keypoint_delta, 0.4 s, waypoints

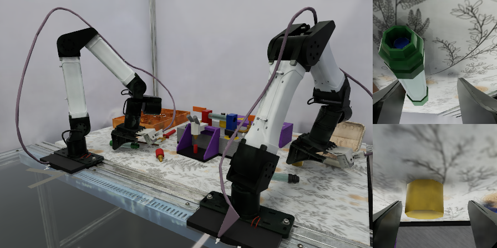R 362 326 774, -16 97 19, -73 1 -69, 71. L -262 335 941, -21 98 7, -31 0 -95, 55. Camera 350, 0 26 97, 100 1 0

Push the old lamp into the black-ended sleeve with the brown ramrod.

R499496499503500503496499496 L501497500499501497502500505
